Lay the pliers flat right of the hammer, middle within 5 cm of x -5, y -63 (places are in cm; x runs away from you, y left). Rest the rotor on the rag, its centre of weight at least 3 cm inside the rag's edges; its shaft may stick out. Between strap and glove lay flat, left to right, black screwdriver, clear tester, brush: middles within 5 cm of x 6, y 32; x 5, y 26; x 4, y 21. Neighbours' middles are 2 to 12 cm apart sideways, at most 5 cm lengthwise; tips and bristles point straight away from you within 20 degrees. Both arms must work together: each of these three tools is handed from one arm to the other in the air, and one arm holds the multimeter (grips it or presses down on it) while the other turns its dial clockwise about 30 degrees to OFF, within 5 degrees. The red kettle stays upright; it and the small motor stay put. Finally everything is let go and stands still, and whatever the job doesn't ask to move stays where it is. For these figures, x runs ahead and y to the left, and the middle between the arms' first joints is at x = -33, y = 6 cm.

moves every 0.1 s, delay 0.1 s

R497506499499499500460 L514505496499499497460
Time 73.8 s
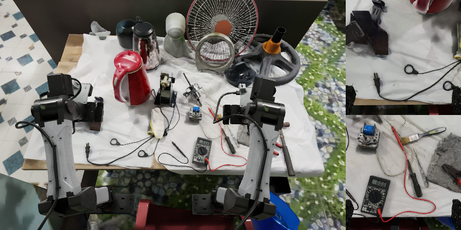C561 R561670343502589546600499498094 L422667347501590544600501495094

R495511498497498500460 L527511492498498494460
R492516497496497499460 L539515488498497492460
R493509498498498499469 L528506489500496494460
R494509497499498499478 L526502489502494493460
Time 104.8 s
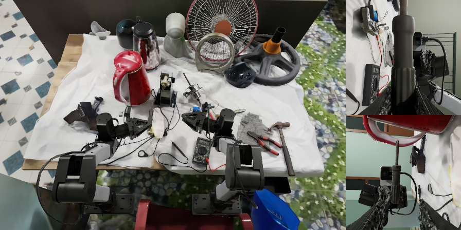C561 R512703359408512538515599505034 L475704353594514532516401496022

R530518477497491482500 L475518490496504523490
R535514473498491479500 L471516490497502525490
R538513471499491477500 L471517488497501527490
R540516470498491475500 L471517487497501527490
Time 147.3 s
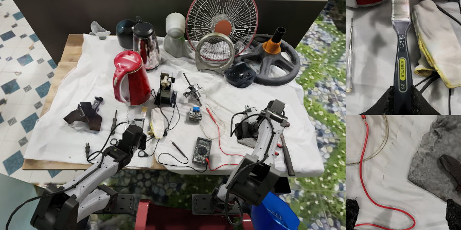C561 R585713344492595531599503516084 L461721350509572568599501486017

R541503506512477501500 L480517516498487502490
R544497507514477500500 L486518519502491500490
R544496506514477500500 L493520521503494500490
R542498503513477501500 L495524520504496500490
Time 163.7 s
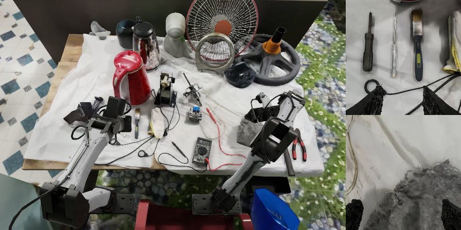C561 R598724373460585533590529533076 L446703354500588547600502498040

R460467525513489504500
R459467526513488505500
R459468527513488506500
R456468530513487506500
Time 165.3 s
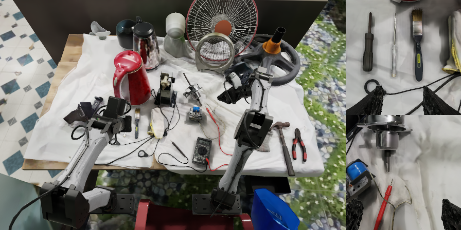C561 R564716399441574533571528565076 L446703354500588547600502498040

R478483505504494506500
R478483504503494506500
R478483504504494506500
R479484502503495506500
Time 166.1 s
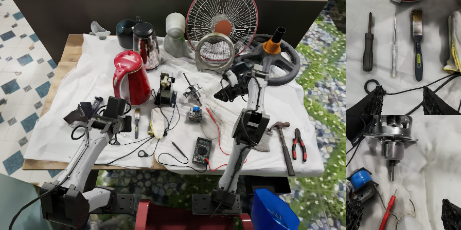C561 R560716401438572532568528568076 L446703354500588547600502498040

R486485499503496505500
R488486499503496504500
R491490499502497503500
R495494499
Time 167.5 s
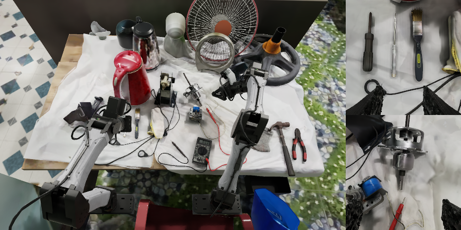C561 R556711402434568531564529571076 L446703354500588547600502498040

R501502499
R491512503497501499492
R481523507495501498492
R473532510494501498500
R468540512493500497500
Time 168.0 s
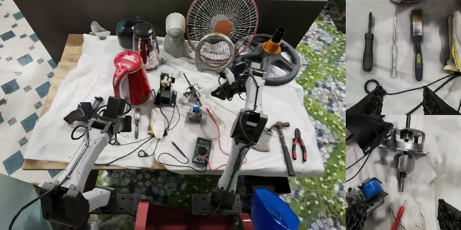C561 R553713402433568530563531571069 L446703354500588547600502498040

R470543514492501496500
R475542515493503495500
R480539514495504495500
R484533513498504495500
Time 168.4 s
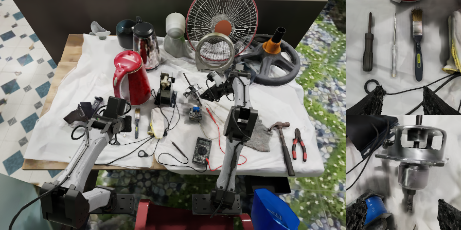C561 R542724405433570523562536570069 L446703354500588547600502498040

R488529511499503496500
R491527510499503496500
R493525509499503496500
R494523507499503496500
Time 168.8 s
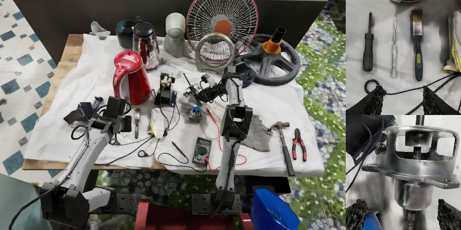C561 R537730407433571522562537569069 L446703354500588547600502498040

R496519505499502497500
R496518505499502497500
R496518504499502497500
R495518504500502497500
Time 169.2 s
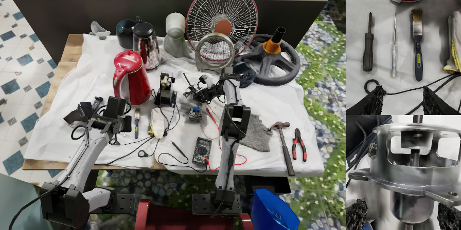C561 R535733408434571522563537568069 L446703354500588547600502498040

R494517504500502497500
R496516503500502496500
R498512504500502496500
R500511503500502496500
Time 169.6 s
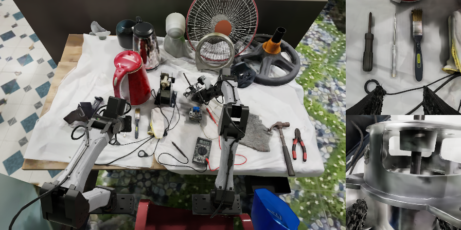C561 R533735409434571522563537568069 L446703354500588547600502498040

R501510503500502497500
R501510502500502497500
R501510502499502497500
R501508501499501497500
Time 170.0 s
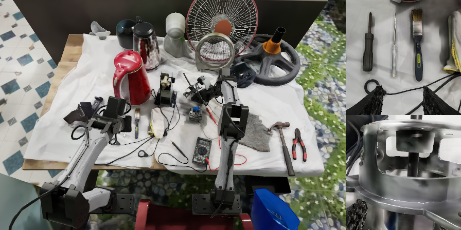C561 R533737409435572523564537568069 L446703354500588547600502498040

R500504502
R500502501
hold
hold
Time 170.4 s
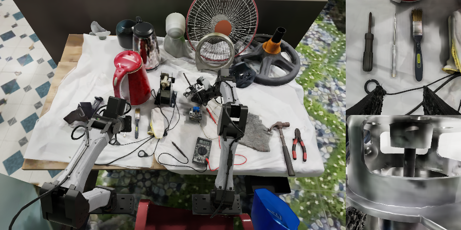C561 R533738409436574523565535567069 L446703354500588547600502498040

hold
hold
R500500500500500500460
R500499500500500500460
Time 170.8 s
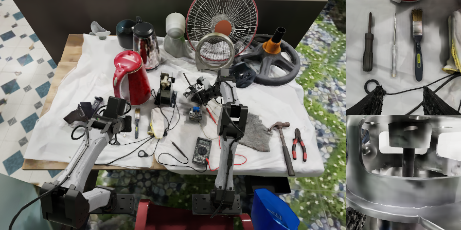C561 R533738409437574523565535567059 L446703354500588547600502498040

R500499500500500500460
R500499500500500501460
R500499500500500501460
R500499500500500501460
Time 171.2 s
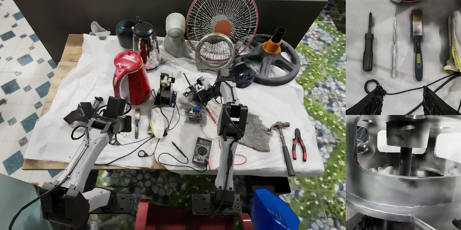C561 R534738410437574523565535567044 L446703354500588547600502498040

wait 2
R498486500
R497474500
R495461501
R494450502
R492438502504499502490
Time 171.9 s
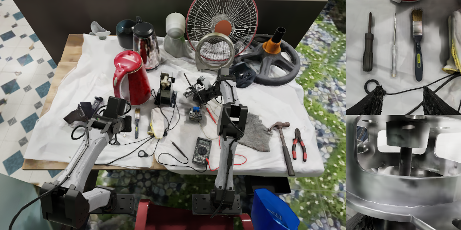C561 R534737408438576520567537564044 L446703354500588547600502498040

R489430503507499503490
R496426488507500504490
R503426472506502504490
R504432474507502504490
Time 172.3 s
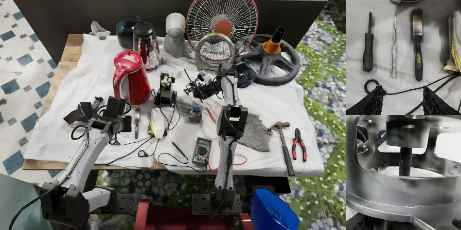C561 R534730407440577519568538563044 L446703354500588547600502498040

R501430487511501504490
R508428492516502504490
R514431484515504504490
R519429473514505504490
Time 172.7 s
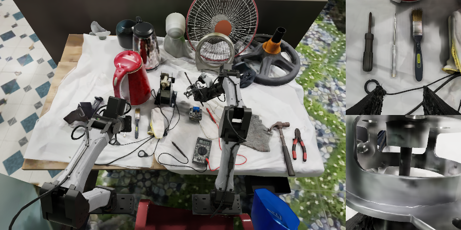C561 R534724398440578515569541559044 L446703354500588547600502498040

R514432485516504503490
R508437497518502503490
R510442494517502503490
R516447483514503503490
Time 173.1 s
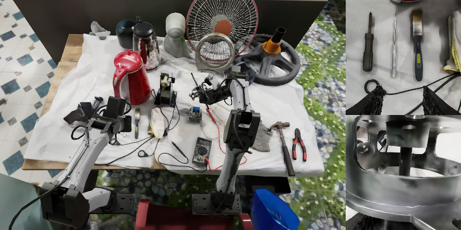C561 R539717391441578519572541556044 L446703354500588547600502498040

R524445473513504503490
R521443481515503503490
R523446482516503502490
R523453479516502502490
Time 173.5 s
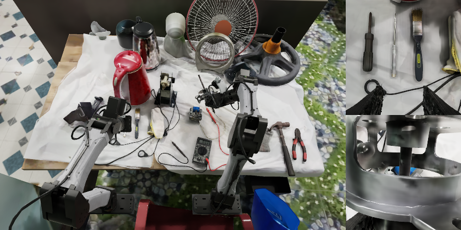C561 R547713384442578523576541551044 L446703354500588547600502498040

R527459474514502502490
R522461481514501502490
R524462484515501502490
R524465482515500502490
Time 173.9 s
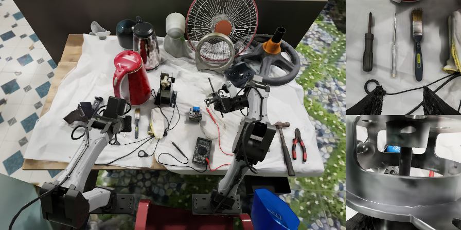C561 R557712377444579527579540546044 L446703354500588547600502498040

R527469478514501502490
R521467483514500502490
R522469485514500502490
R522470486514500502490
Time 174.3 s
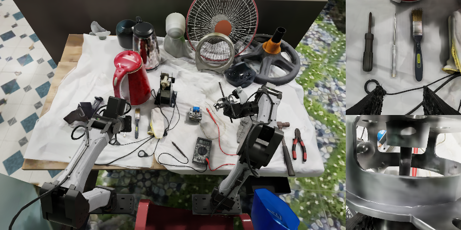C561 R567713371446579530581539543044 L446703354500588547600502498040

R526474483514501502490
R519474485513501503490
R520476486512501503490
R520477487512500502490
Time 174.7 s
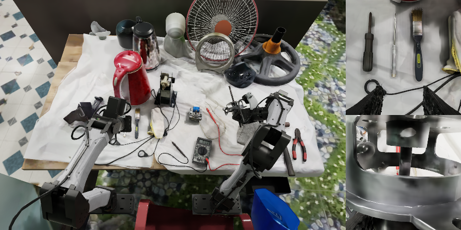C561 R579715366449579535584537539044 L446703354500588547600502498040

R525481485512501503490
R519481488511501503490
R521486488510501504490
R521491489508501504490
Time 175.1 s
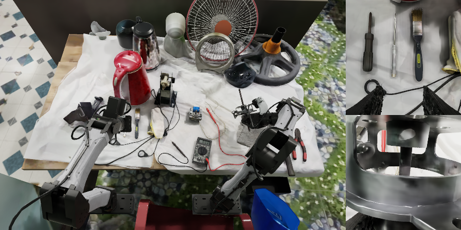C561 R588716362452578539586534538044 L446703354500588547600502498040

R526495487508501505490
R521490491508501504490
R523489492509502503490
R523490495510501502490
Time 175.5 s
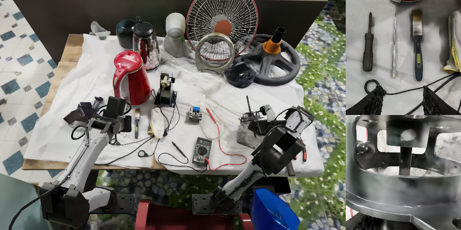C561 R597722356451578539586537534044 L446703354500588547600502498040

R525492495510501501490
R520502496510501502490
R512505499510500501490
R506505503510499500490
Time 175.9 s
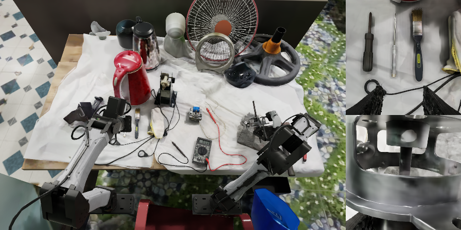C561 R604728352451577541587538532044 L446703354500588547600502498040

R500503504510499501490
R498502504509499502490
R499500504509500502490
R499497505509500501490
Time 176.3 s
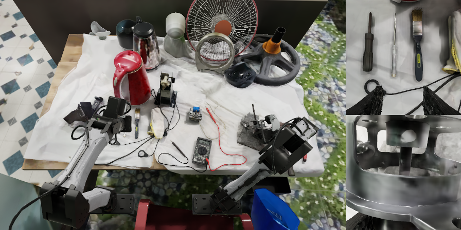C561 R605734352452577541587537533044 L446703354500588547600502498040

R499493504508500502490
R498491504508500502490
R498492504508500502490
R498494504508500502490
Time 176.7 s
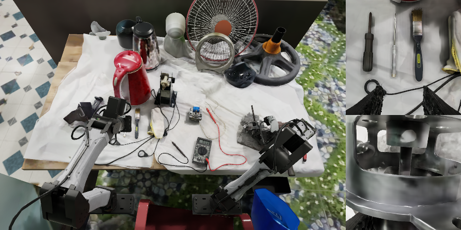C561 R605737352452577542587536533044 L446703354500588547600502498040

R498496504508500502490
R498498503507500502490
R498497503507500502490
R498497503506500502490
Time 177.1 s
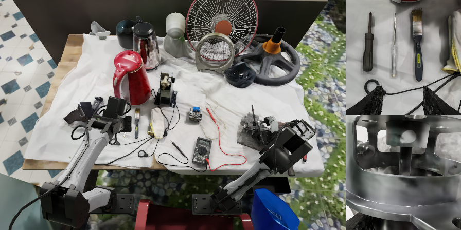C561 R605737353452576544587536534044 L446703354500588547600502498040

R498496503505500501490
R498496502505500501490
R498496502505500501490
R498496502505500501490
R499496502504500501490
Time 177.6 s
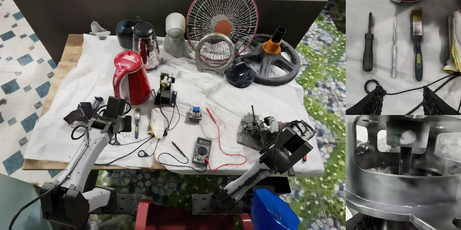C561 R605737353452575545587536534044 L446703354500588547600502498040

R499496501503500501490
R498496502503499501490
R498496502
R499496502
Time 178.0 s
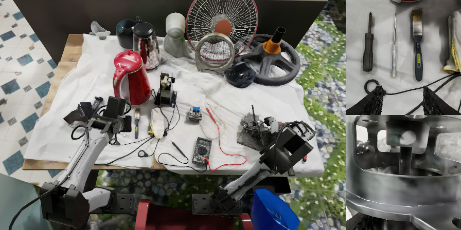C561 R605737353451574546587535535044 L446703354500588547600502498040

R499496501
R499496501
R499496501502500500520
R499496501501500501520
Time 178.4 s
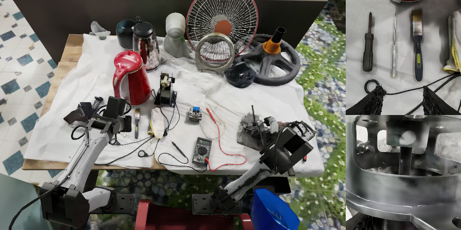C561 R605737353451574546587535536044 L446703354500588547600502498040

R499497501501501501518
R501500497497501499500
R502502495496501498500
R502503495495501498500
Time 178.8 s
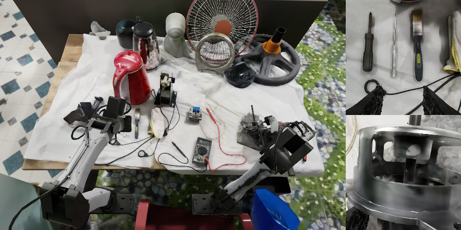C561 R604736355449570550586535538063 L446703354500588547600502498040

R502503495495501498500
R502502495496500498500
R514485485496500498500
R526466475497500498500
R533446471502500495500
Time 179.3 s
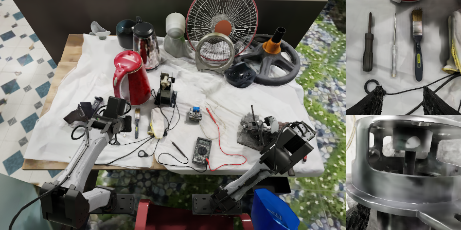C561 R606735353450572548586536536063 L446703354500588547600502498040

R532437470507499491500
R516438474511497488500
R507438482514496485500
R505439488517495482500
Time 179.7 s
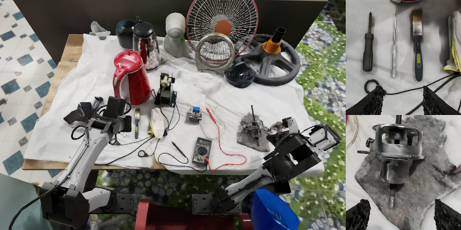C561 R617719344460573555591523535063 L446703354500588547600502498040

R507441491519496482500
R504459495514497489500
R501477499510497495500
R498489504506497499500
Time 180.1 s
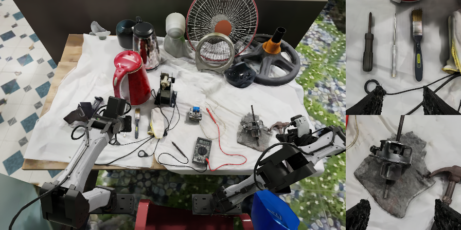C561 R620704340472572563592502538063 L446703354500588547600502498040

R498492505505497500500
R498492505505498501500
R498492505504498501500
R499493504504499501500
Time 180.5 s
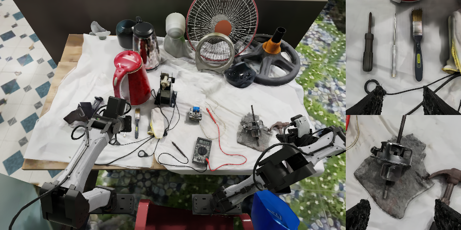C561 R620703340472571564592500540063 L446703354500588547600502498040

R500495503
R500498502
hold
hold
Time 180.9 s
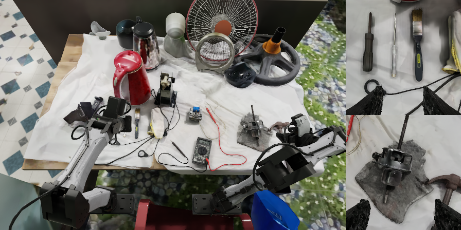C561 R619701341471569566591499541063 L446703354500588547600502498040

hold
hold
hold
hold
